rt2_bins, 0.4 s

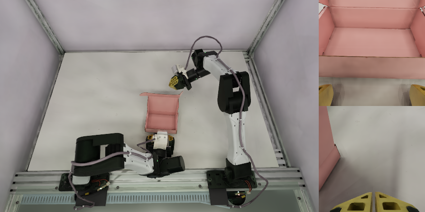R 428 -70 96, -18 88 -45, 98 19 -2, 0. L 185 -14 25, 91 -7 -41, -7 -100 0, 70. Camera -112 -5 852, 49 -1 -87, -2 -100 0

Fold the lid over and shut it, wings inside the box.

0 128 128 128 128 128 128 255 128 128 128 129 128 128 64
